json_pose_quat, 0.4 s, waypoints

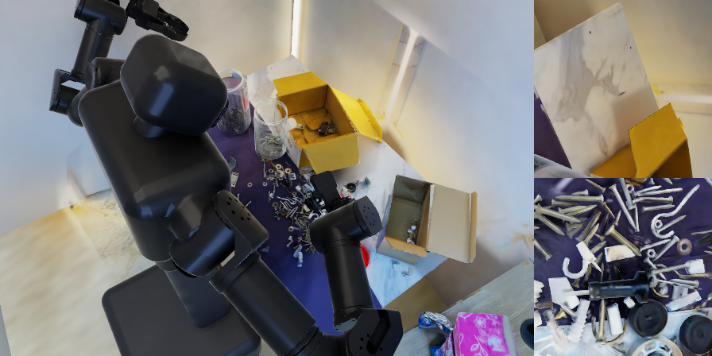R 330 -160 42, 6 40 -91, 100 -9 3, 26. L 261 539 247, 69 -42 -59, -49 -87 3, 26. Camera -70 -553 1097, 27 48 -83, 86 -51 -1
{"right": {"position": [0.330, -0.160, 0.042], "rotation": [0.131, -0.719, -0.664, -0.161], "gripper": 0.026}, "left": {"position": [0.261, 0.539, 0.247], "rotation": [0.131, 0.863, -0.221, 0.435], "gripper": 0.026}}

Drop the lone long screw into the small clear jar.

{"right": {"position": [0.240, -0.038, 0.042], "rotation": [0.188, -0.699, -0.658, -0.208]}}
